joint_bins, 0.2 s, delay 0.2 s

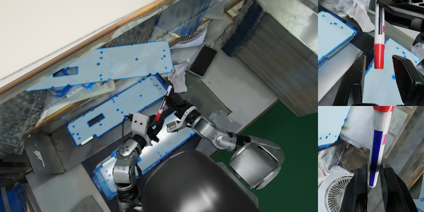R joints 3 -36 23 -39 -95 22 31, 282 -149 139, 96 11 -25, 18 44 88, 12. L joints -34 9 -18 -28 -24 72 -27, 248 -79 116, 27 -88 -39, -86 -40 32, 32. Camera 118 19 718, 26 -20 -94, -62 -79 0

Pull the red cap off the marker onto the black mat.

128 128 128 128 128 128 128 0 128 128 128 127 128 129 129 0
